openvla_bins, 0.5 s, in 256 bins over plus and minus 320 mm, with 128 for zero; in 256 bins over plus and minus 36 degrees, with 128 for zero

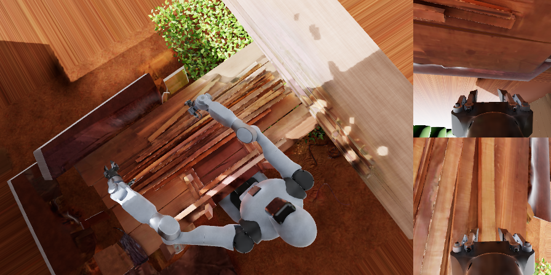R -149 -228 1551, -46 -4 89, -62 -70 -35, 44. L -633 169 1327, -56 -42 71, -67 74 -9, 46. Camera 1531, -1 -13 -99

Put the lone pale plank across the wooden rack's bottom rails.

128 129 130 128 128 128 131 128 128 128 128 128 128 130
